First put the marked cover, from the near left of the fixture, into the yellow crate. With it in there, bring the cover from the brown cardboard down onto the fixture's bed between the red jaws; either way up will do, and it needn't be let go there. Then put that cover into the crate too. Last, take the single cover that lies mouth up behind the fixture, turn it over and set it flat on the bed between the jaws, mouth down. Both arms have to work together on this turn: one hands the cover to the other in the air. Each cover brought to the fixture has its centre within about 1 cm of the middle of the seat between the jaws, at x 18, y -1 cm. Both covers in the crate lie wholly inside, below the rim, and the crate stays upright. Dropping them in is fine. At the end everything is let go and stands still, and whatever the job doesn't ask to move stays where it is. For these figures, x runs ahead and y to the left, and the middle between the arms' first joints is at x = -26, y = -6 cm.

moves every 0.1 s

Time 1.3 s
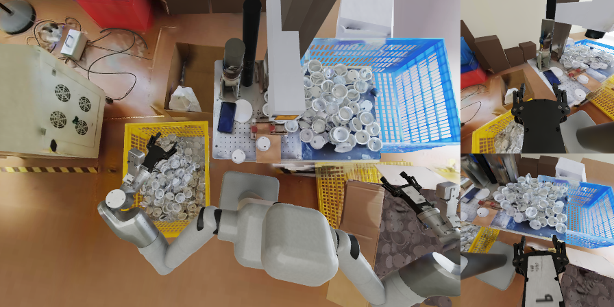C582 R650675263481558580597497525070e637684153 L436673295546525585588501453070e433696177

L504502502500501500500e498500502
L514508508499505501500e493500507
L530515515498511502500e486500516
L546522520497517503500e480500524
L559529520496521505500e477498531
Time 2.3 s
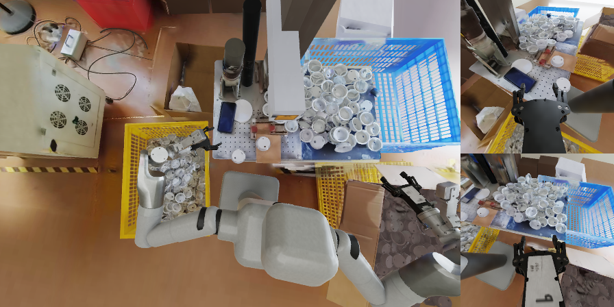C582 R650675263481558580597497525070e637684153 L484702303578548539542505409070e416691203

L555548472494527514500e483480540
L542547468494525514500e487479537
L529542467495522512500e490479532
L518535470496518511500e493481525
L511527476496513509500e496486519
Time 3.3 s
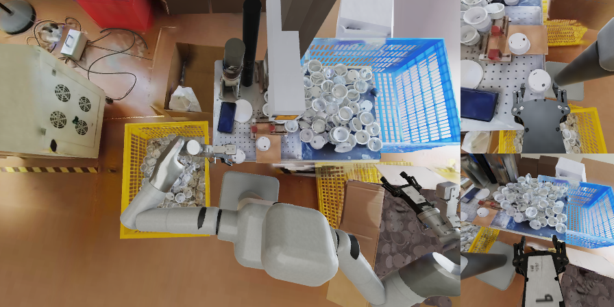C582 R650675263481558580597497525070e637684153 L501726287572570500501500400070e409680221

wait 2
L503503499
L505505499
L506506498
L506505499
L505505499
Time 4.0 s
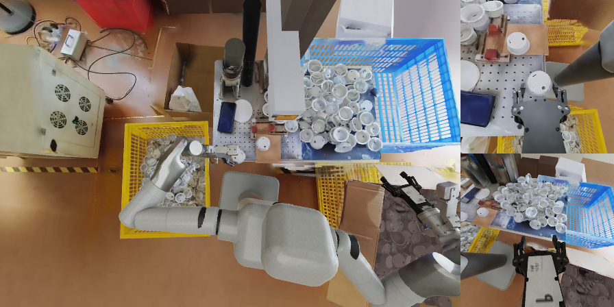C582 R650675263481558580597497525070e637684153 L503729287572570500501499400070e409678222

L505504499
L505503499
L504503499
L504503500
L504502500
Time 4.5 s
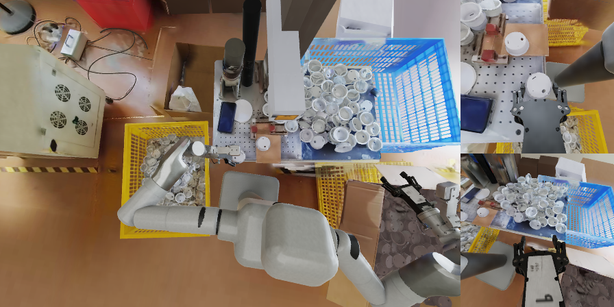C582 R650675263481558580597497525070e637684153 L505731286572570500501499400070e408676225

L503502500
L502502500
L503502500
L503502500
L503502500
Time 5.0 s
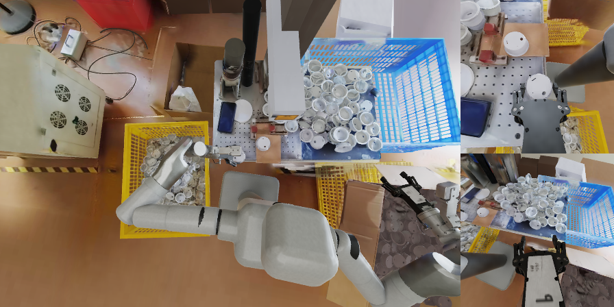C582 R650675263481558580597497525070e637684153 L507732286572570500501499400070e408674226

L503502500
L503502500
L503502500
L503502500
L503502500
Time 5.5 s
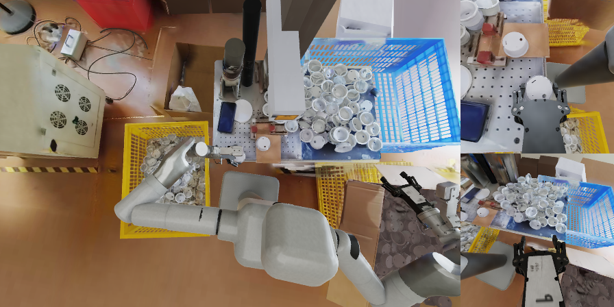C582 R650675263481558580597497525070e637684153 L508733286572570500501499400070e408671228

hold
hold
hold
hold
L500499501501500499483
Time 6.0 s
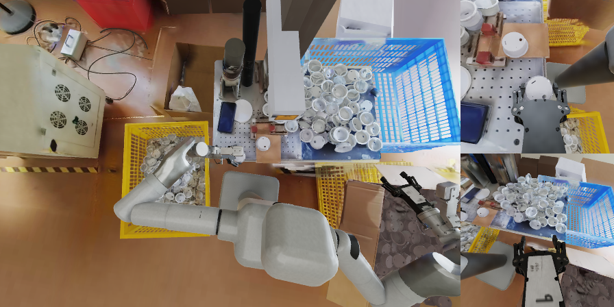C582 R650675263481558580597497525070e637684153 L508733286572570500501500400068e408671229

L500500501501500499483
L500500500500500500487
L499501500500500500489
L499501500500500500489
L500500500500500500489
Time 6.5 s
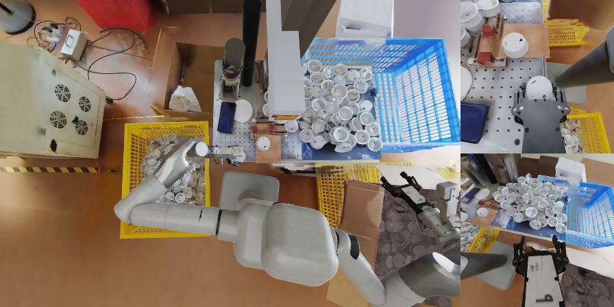C582 R650675263481558580597497525070e637684153 L508733286572569501501500400065e408672228

L494491501
L489481502
L488475505
L488475504
L493485503
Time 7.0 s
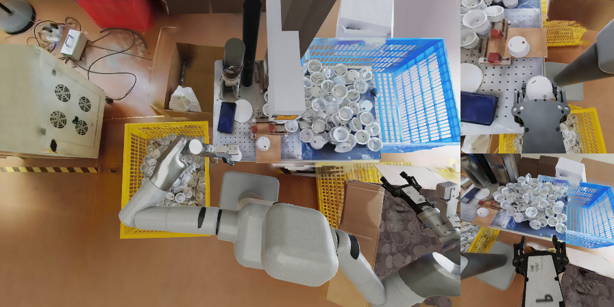C582 R650675263481558580597497525070e637684153 L503725287572570500500500400065e409678223

L498494502
hold
hold
hold
L492501511500496501490e500502499
L470502539500483503490e502507495
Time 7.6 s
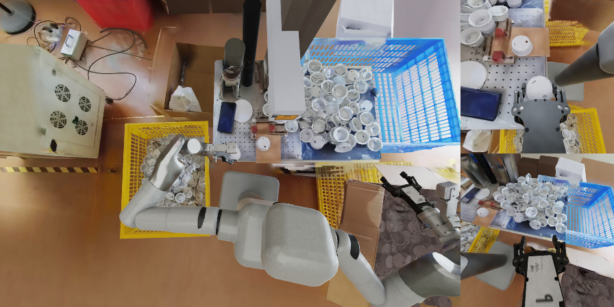C582 R650675263481558580597497525070e637684153 L500724291571571504506500400065e409680222

L436503571501467504490e503515489
L402503587500455504490e506521484
L374505579496448503490e508524482
L361507558494446500490e509524483
L366510531493450497490e510522483
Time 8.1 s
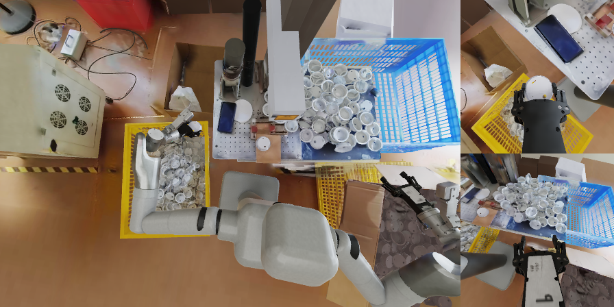C582 R650675263481558580597497525070e637684153 L444728323543576548577496436065e412689215

L390513508493459496490e509518486
L432509498496474497490e506512491
L473503498499490498490e503505497
L494501500
hold
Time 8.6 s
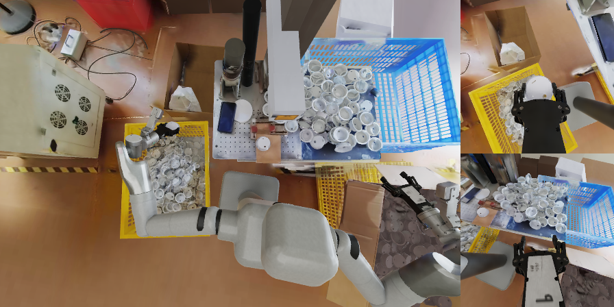C582 R650675263481558580597497525070e637684153 L420731323530578555592490463065e415693211

hold
hold
hold
L500499500500500500514
L500500500500500500506
L500500500500500500505
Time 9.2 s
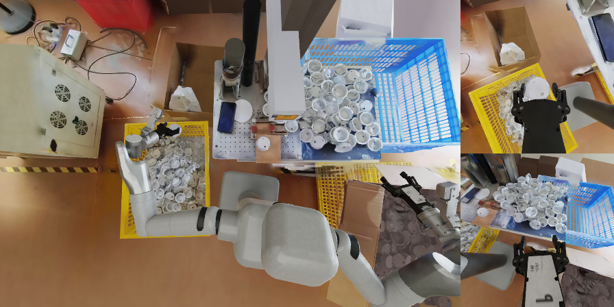C582 R650675263481558580597497525070e637684153 L420731323530578555592490463069e415694211

hold
hold
hold
hold
hold
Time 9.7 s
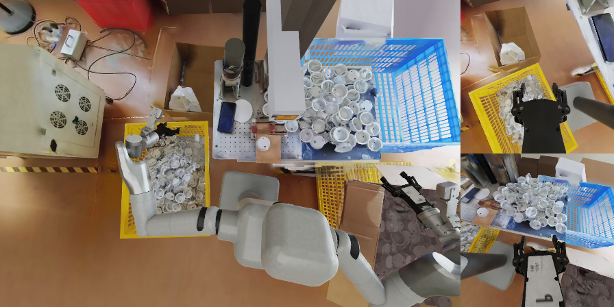C582 R650675263481558580597497525070e637684153 L420731323530578555592490463070e415694211

hold
hold
hold
hold
hold
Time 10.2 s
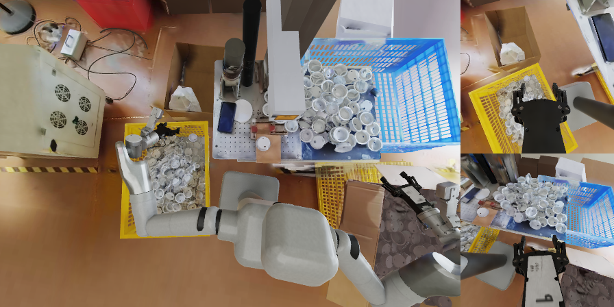C582 R650675263481558580597497525070e637684153 L420731323530578555592490463070e415694211

L502500501e500500501
L508500503500501499500e500501503
L518501506500503498500e500503506
L528501509501505498500e501504509
L537500512502507498500e501505512
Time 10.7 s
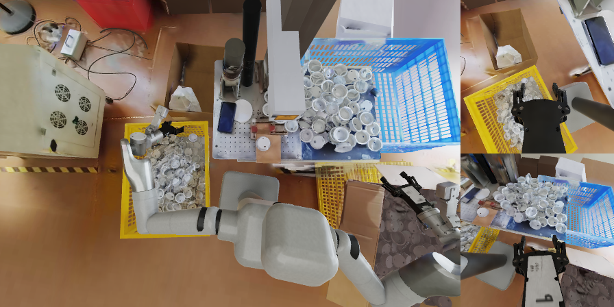C582 R650675263481558580597497525070e637684153 L428732326534576554591488459070e415695214

L545499513502509497500e502506514
L552497514503510496500e502507517
L558496513503511496500e503507519
L564494511503512497500e503506521
L568491510504513497500e504505524
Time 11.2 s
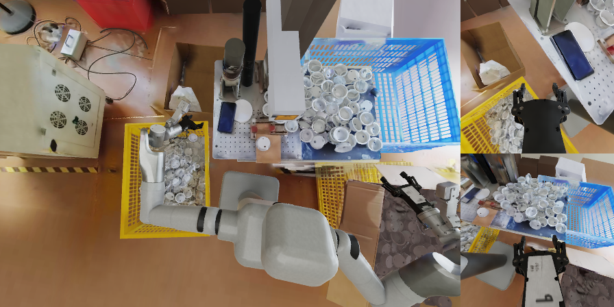C582 R650675263481558580597497525070e637684153 L455731333548571551581485443070e416698223

L571489506504514497500e504504525
L572488502504515498500e504502527
L572486497504515499500e504500528
L571486492504515499500e504498528
L569486487503516500500e504495529
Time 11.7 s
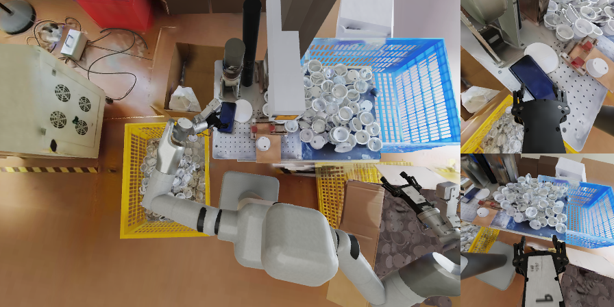C582 R650675263481558580597497525070e637684153 L490725333562567541564487424070e418699236

L565488483503516501500e504493529
L559488480503515502500e504491527
L554491476503514502500e504489525
L548493474503514503500e503487524
L542496472503513504500e503486522
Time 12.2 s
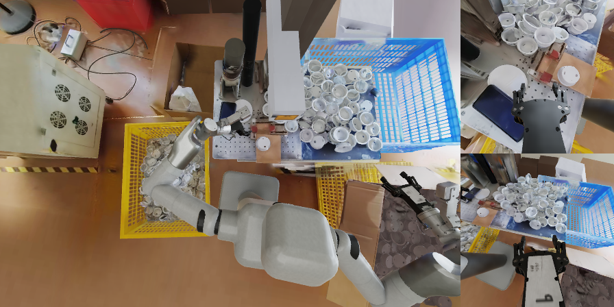C582 R650675263481558580597497525070e637684153 L518721322568568528544492410070e420694249

L535498472503512505500e503485520
L529500471502511505500e503485518
L523502473501510505500e502485516
L517504475501509505500e502485514
L512505477501507505500e501485511
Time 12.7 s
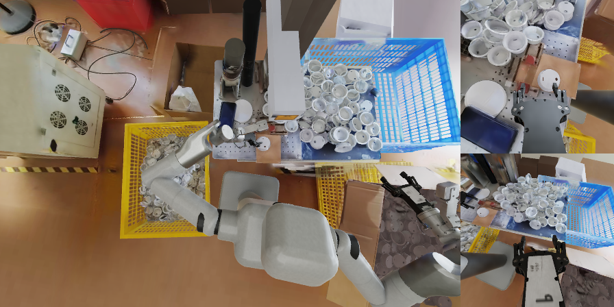C582 R650675263481558580597497525070e637684153 L531722309566573518528497404070e421687257

L509505480501506505500e501487509
L506504483501505504500e501489508
L504504486501504503500e501491506
L503503490500503503500e500493504
L501502494e501495503
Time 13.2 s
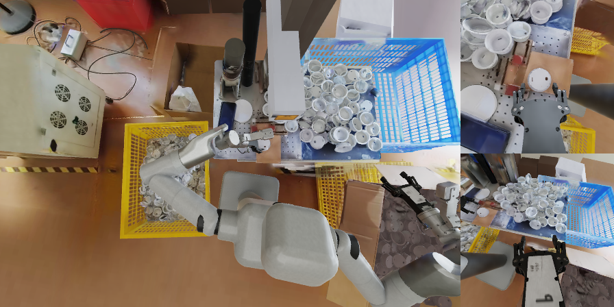C582 R650675263481558580597497525070e637684153 L534724303563576514522500402070e421682260

L501500497e500498501
L501500498
hold
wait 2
L502504500
L505506500
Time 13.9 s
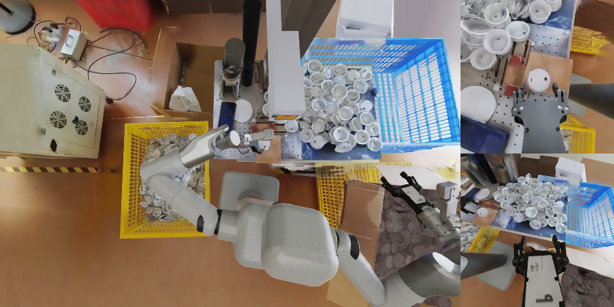C582 R650675263481558580597497525070e637684153 L534725303563577514521500402070e422682261

L506508501
L506508501
L505507501e502495504
L505506500e501493504
L502505502
